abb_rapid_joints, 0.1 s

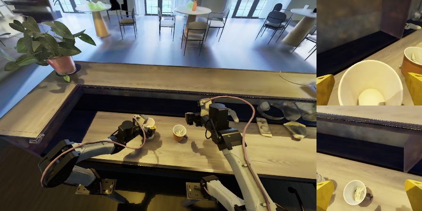R joints 13 57 68 -41 0 0, 303 -240 319, 85 19 -50, 22 -98 1, 94. L joints -41 82 36 33 0 0, 326 31 180, 74 -63 -24, -64 -76 0, 94. Camera -125 -44 857, 66 2 -75, 4 -100 1
T_ROB_R: MoveAbsJ [13.3,56.6,67.7,-41.1,0.5,-0.2], vmax, fine, tool0;
T_ROB_R: g_MoveTo 93.9;
T_ROB_L: MoveAbsJ [-40.7,82.2,35.5,32.9,-0.5,-0.2], vmax, fine, tool0;
T_ROB_L: g_MoveTo 93.5;

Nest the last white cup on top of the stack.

T_ROB_R: g_MoveTo 94.1;
T_ROB_L: MoveAbsJ [-37.7,66.7,41.3,4.8,-2.0,-1.2], vmax, fine, tool0;
T_ROB_L: g_MoveTo 94.3;
